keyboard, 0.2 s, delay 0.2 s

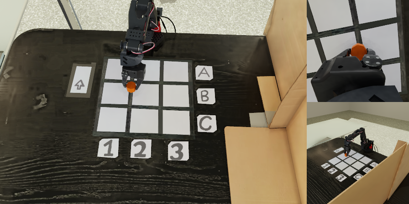R -46 743 518, -2 98 -19, -98 2 22, 29. Camera 795, 3 85 53, 100 -3 0

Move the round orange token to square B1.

> a13 f6 w2 i1 e4 x12
